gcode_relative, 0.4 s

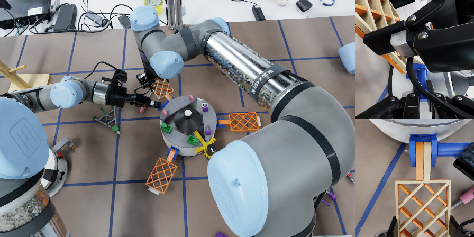R 661 77 68, 1 0 -100, -50 87 0, 66. L 566 81 79, -15 -96 -26, -33 -20 92, 13. Camera 171 -8 803, 42 2 -91, -4 -100 -4

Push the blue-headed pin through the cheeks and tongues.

T1 G91 G1 X0.3 Y0.1 Z0.3 A0.0 B0.0 C0.0 S77.7
T2 G91 G1 X-0.1 Y-0.4 Z0.0 A0.5 B0.4 C0.2 S28.2
